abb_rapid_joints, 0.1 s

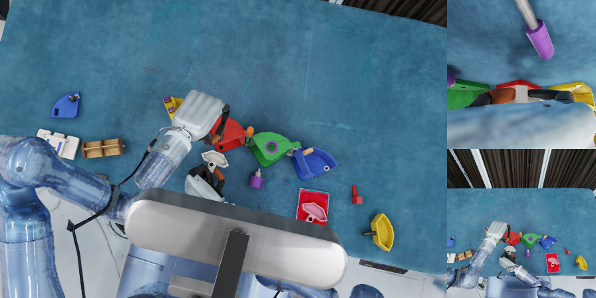R joints 29 -124 27 -72 -116 28 -96, 352 60 39, 77 -10 -63, 11 99 -2, 14, tips 4 103 105, -8 118 132, -13 79 74, -29 85 66, -47 88 59. L joints -86 -68 -4 -121 2 70 27, 420 51 216, -9 -49 -87, 98 -21 2, 23, tips -2 102 111, 15 126 134, 23 76 92, 36 81 76, 55 87 71. Camera 216 -5 1103, 18 4 -98, 23 -97 0
T_ROB_R: MoveAbsJ [29.2,-124.1,26.8,-71.5,-116.1,28.1,-95.5], vmax, fine, tool0;
T_ROB_R: g_MoveTo 14.4;
T_ROB_R: Set_thumb [3.7,103.4,104.9];
T_ROB_R: Set_index [-7.9,118.1,132.0];
T_ROB_R: Set_middle [-12.9,78.7,73.8];
T_ROB_R: Set_ring [-28.9,84.6,65.7];
T_ROB_R: Set_little [-46.6,87.7,58.9];
T_ROB_L: MoveAbsJ [-86.4,-68.4,-4.0,-120.9,2.5,69.9,26.8], vmax, fine, tool0;
T_ROB_L: g_MoveTo 22.9;
T_ROB_L: Set_thumb [-2.4,102.5,111.2];
T_ROB_L: Set_index [14.5,125.9,133.8];
T_ROB_L: Set_middle [22.8,76.0,91.5];
T_ROB_L: Set_ring [36.4,81.4,75.5];
T_ROB_L: Set_little [54.8,87.2,71.4];

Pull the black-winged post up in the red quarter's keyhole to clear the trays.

T_ROB_R: g_MoveTo 0.0;
T_ROB_R: Set_thumb [3.6,103.3,105.3];
T_ROB_R: Set_little [-46.6,87.7,58.8];
T_ROB_L: MoveAbsJ [-87.1,-66.9,-4.5,-121.8,1.3,69.4,27.0], vmax, fine, tool0;
T_ROB_L: g_MoveTo 0.0;
T_ROB_L: Set_thumb [-2.4,102.4,111.4];
